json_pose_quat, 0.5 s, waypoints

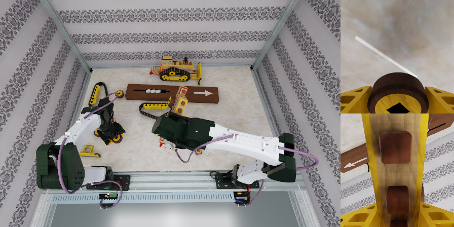R 220 -19 253, 79 9 -60, 17 92 35, 31. L 206 285 61, -1 -6 -100, 62 -78 4, 51. Camera -102 2 848, 49 1 -87, -1 -100 -1
{"right": {"position": [0.220, -0.019, 0.253], "rotation": [0.428, 0.156, 0.882, 0.125], "gripper": 0.031}, "left": {"position": [0.206, 0.285, 0.061], "rotation": [0.028, 0.943, 0.330, -0.017], "gripper": 0.051}}

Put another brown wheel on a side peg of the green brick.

{"right": {"rotation": [0.427, 0.156, 0.882, 0.126], "gripper": 0.000}, "left": {"position": [0.229, 0.239, 0.086], "rotation": [0.149, 0.980, 0.133, 0.002], "gripper": 0.010}}
